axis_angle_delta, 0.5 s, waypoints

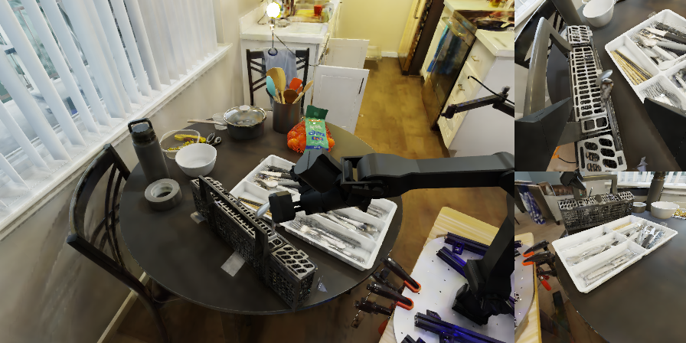R 437 173 229, 71 -1 -71, -31 -90 -30, 86. Camera 191 550 721, 51 -56 -65, -75 -66 -2

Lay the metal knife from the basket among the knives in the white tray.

position: 1.5 0.0 -1.2; rotation: 0.22 0.26 -0.94 2.4; gripper: 5.2
